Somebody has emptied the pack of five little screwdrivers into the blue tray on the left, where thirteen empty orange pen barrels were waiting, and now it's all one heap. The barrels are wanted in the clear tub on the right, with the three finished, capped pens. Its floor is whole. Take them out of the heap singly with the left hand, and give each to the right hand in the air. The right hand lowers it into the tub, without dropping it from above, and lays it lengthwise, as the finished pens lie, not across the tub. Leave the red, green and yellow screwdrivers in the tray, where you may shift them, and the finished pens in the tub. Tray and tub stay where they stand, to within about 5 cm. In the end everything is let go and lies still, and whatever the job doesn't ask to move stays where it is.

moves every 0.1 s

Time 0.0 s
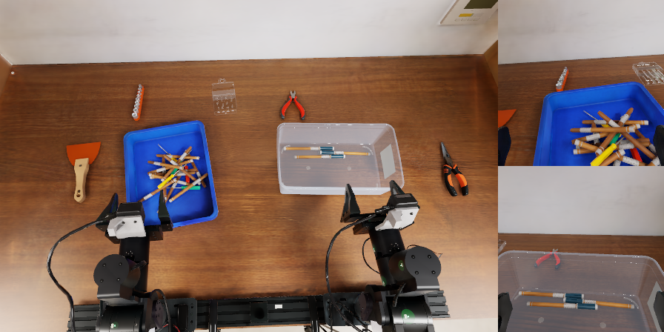C569 R566645296491511599600499509095 L439653295492514599599509507094

L501501500496501502500
L502501500493502504500
L503498501491503505493
L504487501493504506493
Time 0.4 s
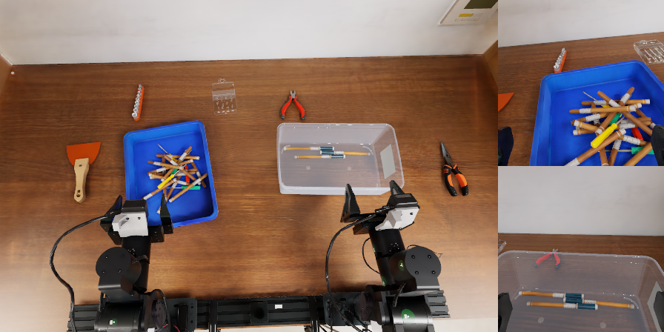C569 R566645296491511599600499509095 L439659295492526596599512505089

L507484502491506509490
L508486503487507511493
L509486505485509512490
L508486507485510512493
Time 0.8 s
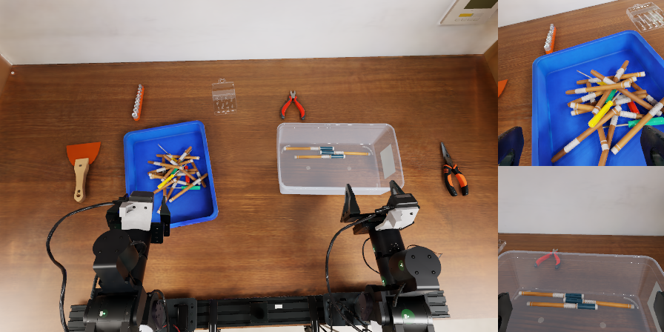C569 R566645296491511599600499509095 L441660294495543590598520496078

L508486509486511512490
L509488510485512512492
L510489511485513512489
L510489512486514511493
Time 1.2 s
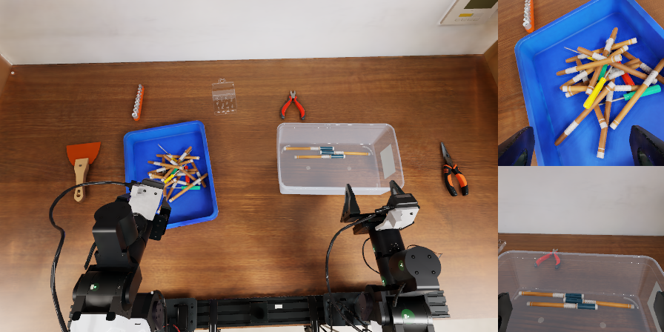C569 R566645296491511599600499509095 L442661295497563577594528481063

L510490513486514511490
L511491514486515510493
L511493516486515509490
L510494516486515509493
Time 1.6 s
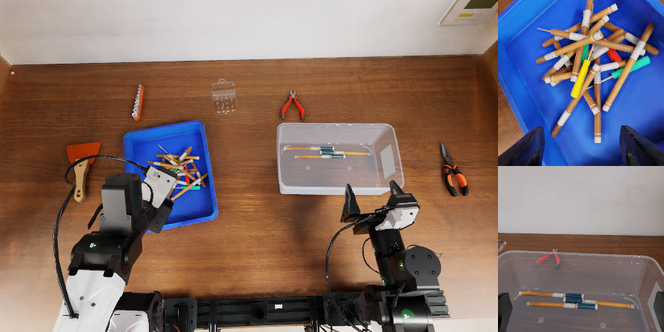C569 R566645296491511599600499509095 L445664297499581559587530461050

L511496516487516508489
L511496518487516507492
L510498517487516506490
L510498517489515505493
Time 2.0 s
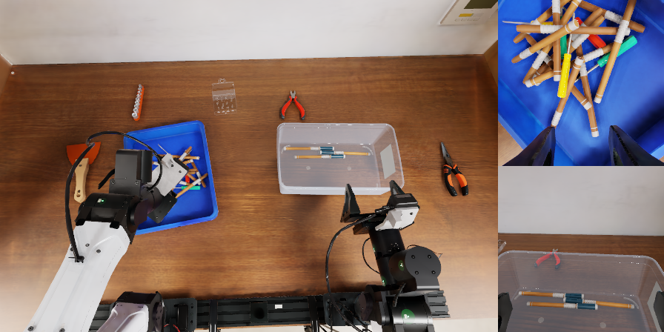C569 R566645296491511599600499509095 L447668299499592540578526443036

L510497515492513503500
L510497514495511502493
L509497512496510501493
L509497512496509501500
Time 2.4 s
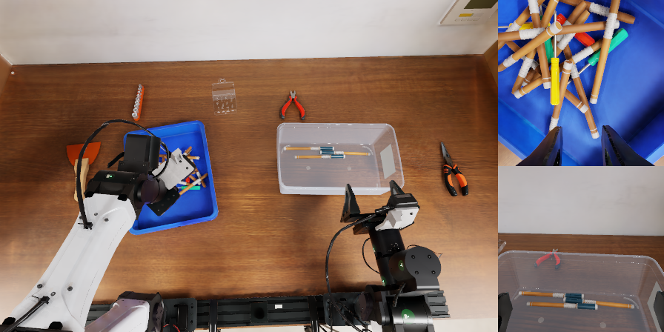C569 R566645296491511599600499509095 L448670301499596527570520431027

L509497512495509500500
L509497512495509500500
L508495511498506500500
L507493510501505499500
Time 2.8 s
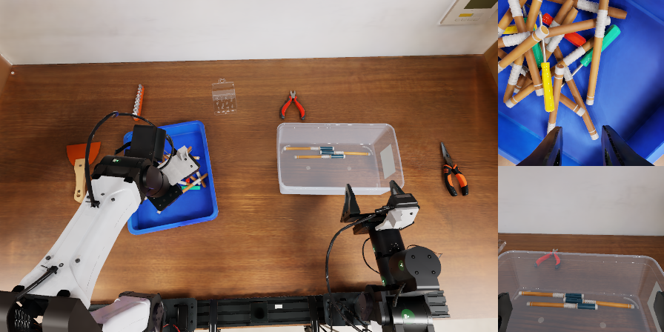C569 R566645296491511599600499509095 L449672302498598519565516426027

L506492509503503499500
L505492508503502498500
L505492508503502498500
L505492508503502498500
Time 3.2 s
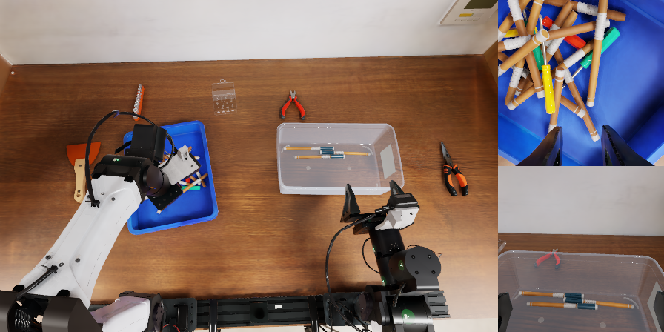C569 R566645296491511599600499509095 L449672302499598520564516425027

L504493507503502499500
L503496504
L502498502
L501498502
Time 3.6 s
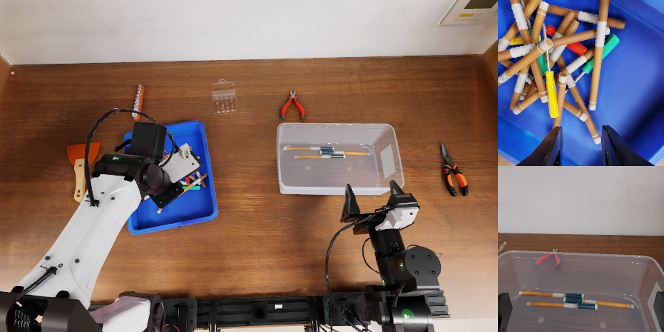C569 R566645296491511599600499509095 L450670303500598521563517424027

L501498502
L500499502
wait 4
L511503509499502498495
L522507519498504496495
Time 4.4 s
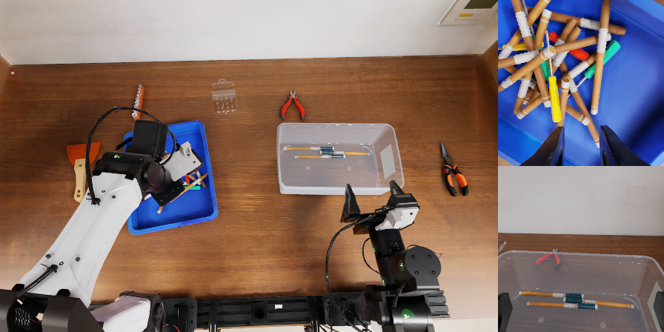C569 R566645296491511599600499509095 L451670305500597522563517424024

L529510524497505494500
L531514522496505494500
L533514521496505493500
L533514520496504493500
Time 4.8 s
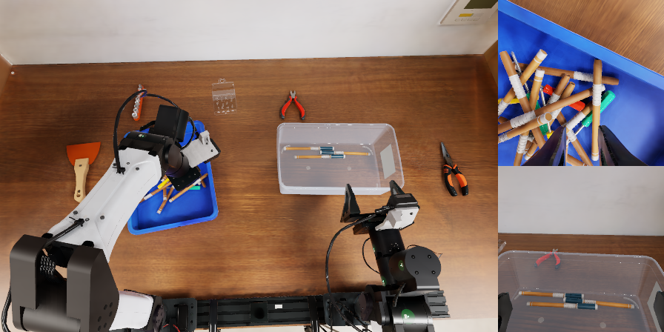C569 R566645296491511599600499509095 L463674314508598519556511418022

L521510511497502495500
L510506504498500497500
L503503500
L502502500
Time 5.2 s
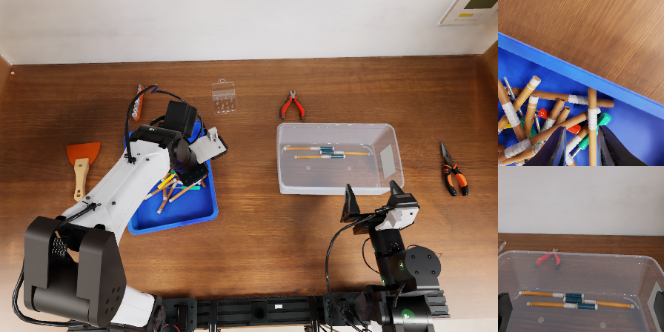C569 R566645296491511599600499509095 L466676316511598518555509417022

L501514500496498500500
L501524499494498501500
L500530498492498501500
L500527496493499501500
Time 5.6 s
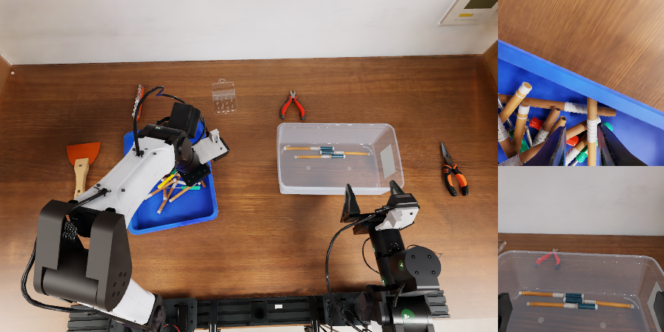C569 R566645296491511599600499509095 L467682317510599513555505417022

L500522496494499501500
L499517495495499501500
L499516494494499501500
L499514494495499501500
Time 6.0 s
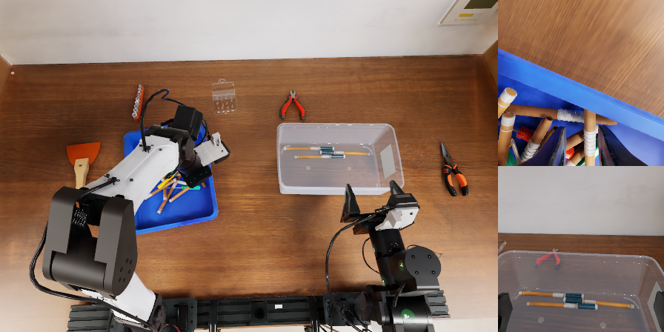C569 R566645296491511599600499509095 L467687316509599509555502417022

L499513494495499501500
L499512495496499501500
L499512494496499501500
L499510495496499501500
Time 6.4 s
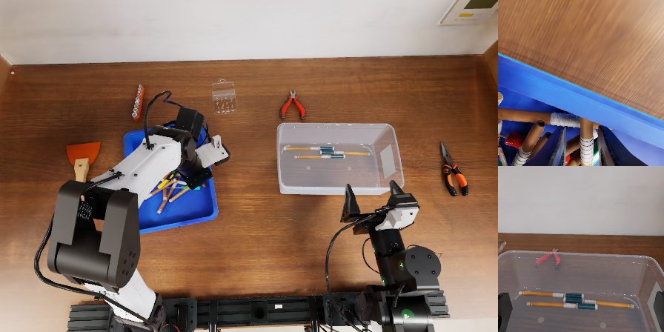C569 R566645296491511599600499509095 L466689315509599506555500417022

L499508496497499500500
L499506496
L499504497
L499504497
L499504497
L499504497
